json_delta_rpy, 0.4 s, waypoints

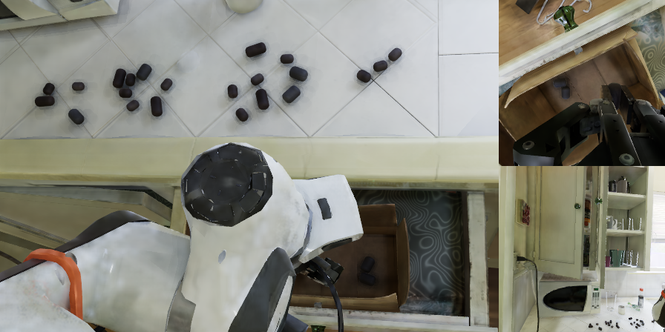R 341 -229 -42, 0 3 -100, 80 60 2, 14. Camera 174 -311 711, 38 11 -92, -35 -90 -26

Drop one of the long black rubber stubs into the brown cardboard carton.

{"arm": {"position": {"x": 6.1, "y": -15.1, "z": -29.7}, "rotation": {"roll": -1.7, "pitch": 0.4, "yaw": 1.7}, "grip": 0.00}}
